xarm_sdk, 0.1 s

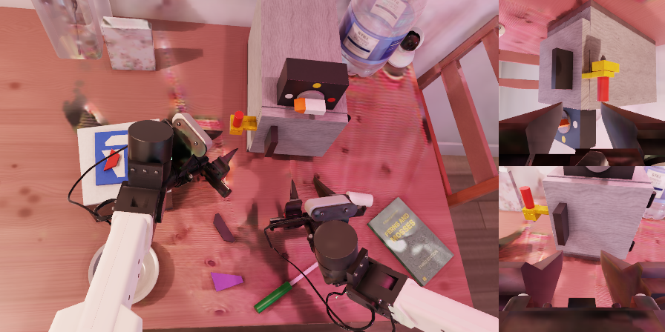R 396 -20 168, 92 10 -37, 11 -99 1, 42. L 467 127 192, 55 -72 -41, 79 61 -1, 42. Camera 147 201 847, 38 -16 -91, -6 -99 15
right.set_servo_cartesian([395.8, -20.2, 168.0, 179.0, -68.5, 7.3])
right.set_gripper_position(409)
left.set_servo_cartesian([466.8, 127.5, 192.2, -178.0, 65.5, 129.7])
left.set_gripper_position(410)

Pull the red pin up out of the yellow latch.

right.set_servo_cartesian([420.8, -1.7, 155.3, 178.7, -69.0, 3.1])
right.set_gripper_position(404)
left.set_servo_cartesian([494.1, 123.9, 188.4, -179.1, 65.0, 125.8])
left.set_gripper_position(405)
